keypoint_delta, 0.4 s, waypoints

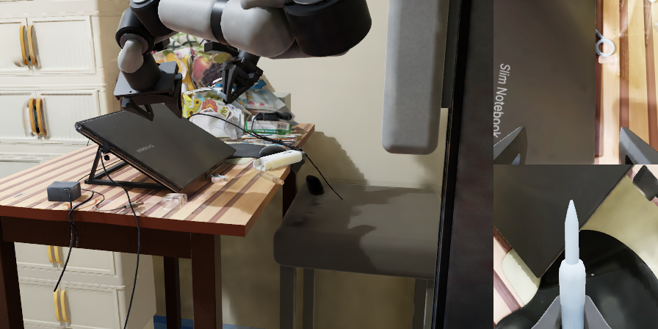R -46 172 1356, -40 81 -42, -54 17 83, 11. L -148 151 995, 24 75 62, 97 -12 -23, 52. Camera 307, 0 24 97, 100 1 0

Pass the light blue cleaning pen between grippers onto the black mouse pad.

R457504470548547597560535580 L523562467477546441469533448
